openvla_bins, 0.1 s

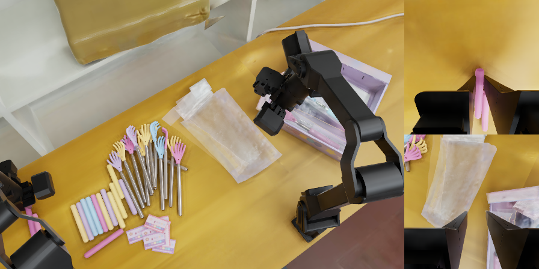R 171 -60 927, -29 31 91, 53 -74 42, 28. L -445 184 919, 3 49 87, 92 -36 17, 9. Camera 917, 0 -45 -89

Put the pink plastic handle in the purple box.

110 139 122 133 120 129 89 128 123 118 128 128 128 0
